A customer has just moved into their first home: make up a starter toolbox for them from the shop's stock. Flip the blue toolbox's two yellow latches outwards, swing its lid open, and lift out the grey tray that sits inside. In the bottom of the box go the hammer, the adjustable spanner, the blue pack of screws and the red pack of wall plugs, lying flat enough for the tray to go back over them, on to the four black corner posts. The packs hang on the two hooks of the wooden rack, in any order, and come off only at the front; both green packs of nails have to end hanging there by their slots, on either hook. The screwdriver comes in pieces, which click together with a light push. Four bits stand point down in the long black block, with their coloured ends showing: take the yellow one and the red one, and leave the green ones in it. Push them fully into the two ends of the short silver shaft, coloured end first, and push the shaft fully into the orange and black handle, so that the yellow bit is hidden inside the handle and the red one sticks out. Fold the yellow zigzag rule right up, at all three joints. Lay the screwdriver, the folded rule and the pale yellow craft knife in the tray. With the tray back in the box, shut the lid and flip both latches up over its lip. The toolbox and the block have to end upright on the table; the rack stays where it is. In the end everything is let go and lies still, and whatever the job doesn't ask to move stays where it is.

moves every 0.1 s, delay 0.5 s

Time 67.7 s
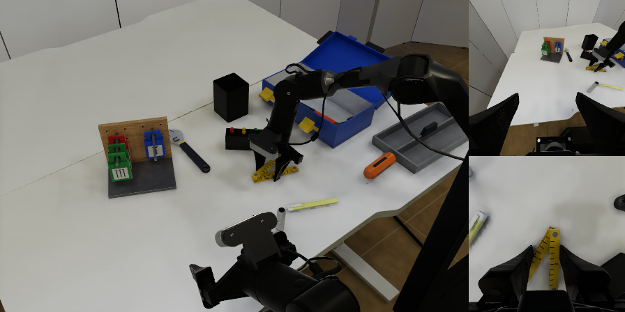C544 R520707443481596479422499563044 L496651350450555567583507556099

R502500500500500499485
R501500501500500499485
hold
hold
hold
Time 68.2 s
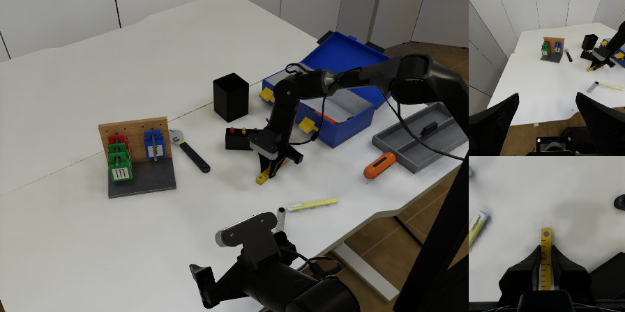C544 R520707443482596479423499563016 L496651350450555567583507556099

hold
R501492501
R502483501
R516469505500511498490
R529455511501520497490
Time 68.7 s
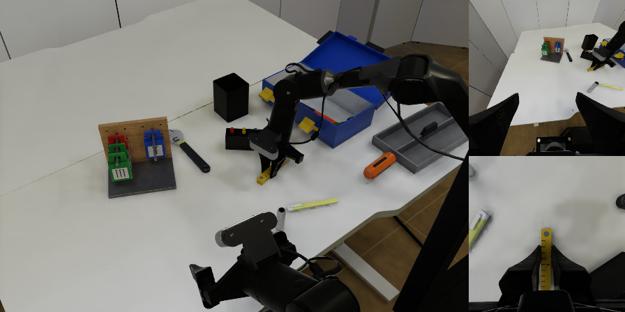C544 R521707443483596479422500563016 L496651350450555567583507556099

R545450521502533495490
R555454528502541494490
R562462533501546493490
R564467536501549494490
R565471536502550495490
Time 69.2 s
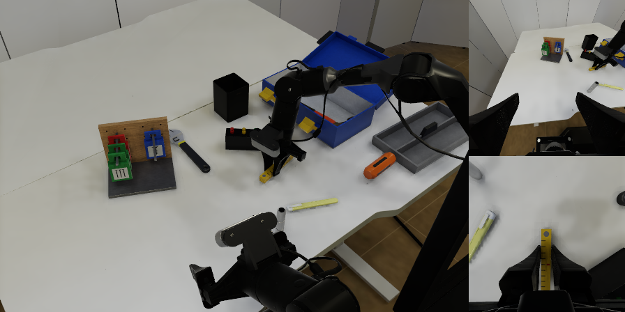C544 R525701444485597480428503569016 L496651350450555567583507556099

R567474536502551495490
R567478535503553496490
R568481534503554496490
R570484533503555497490
R571487533503555497490
